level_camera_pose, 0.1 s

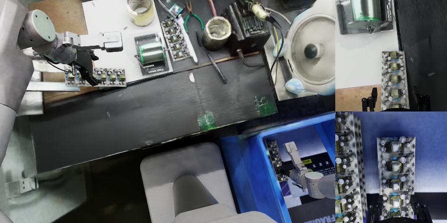R 544 1094 -109, -5 98 19, 97 0 23, 52. L -228 643 228, 20 98 4, 16 1 -99, 70. Camera 773, 0 99 15, 100 0 0
R636774223495598519597500523052 L443661307520598504516501401070

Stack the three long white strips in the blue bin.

R636774223495598520597500523011
